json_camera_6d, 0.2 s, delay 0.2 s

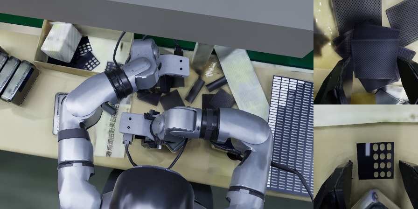R -27 68 924, -33 13 93, 14 -97 18, 54. L -2 -61 935, 14 28 95, 0 96 -28, 52. Camera 935, 0 -18 -98
{"right": {"position": [-0.027, 0.068, 0.924], "rotation": [-0.933, -0.190, -0.305, 0.139, -0.973, 0.183], "gripper": 0.054}, "left": {"position": [-0.002, -0.061, 0.935], "rotation": [0.990, -0.043, -0.134, 0.003, 0.959, -0.283], "gripper": 0.052}}

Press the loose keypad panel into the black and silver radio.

{"right": {"position": [-0.028, 0.068, 0.928], "rotation": [-0.931, -0.191, -0.311, 0.140, -0.974, 0.180], "gripper": 0.054}, "left": {"position": [-0.002, -0.066, 0.907], "rotation": [0.989, -0.039, -0.144, -0.003, 0.960, -0.278], "gripper": 0.042}}
